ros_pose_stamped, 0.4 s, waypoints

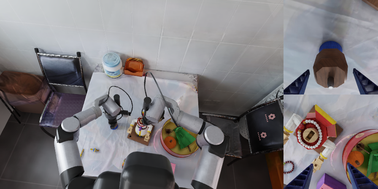R 414 -42 245, 16 7 -98, 44 -90 1, 60. L 448 222 80, 0 0 -100, -97 -26 0, 77. Camera 28 0 1264, 49 3 -87, 11 -99 2
right_pose: {position: {x: 0.4142, y: -0.0418, z: 0.2446}, orientation: {x: -0.970, y: -0.226, z: -0.088, w: 0.017}}
right_gripper: {position: 0.0604}
left_pose: {position: {x: 0.4479, y: 0.2216, z: 0.0795}, orientation: {x: -0.792, y: 0.610, z: -0.001, w: 0.002}}
left_gripper: {position: 0.0767}

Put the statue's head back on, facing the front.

right_pose: {position: {x: 0.4078, y: -0.0529, z: 0.2488}, orientation: {x: -0.970, y: -0.225, z: -0.086, w: 0.018}}
right_gripper: {position: 0.0598}
left_pose: {position: {x: 0.4482, y: 0.2219, z: 0.0722}, orientation: {x: -0.792, y: 0.611, z: -0.003, w: 0.003}}
left_gripper: {position: 0.0774}
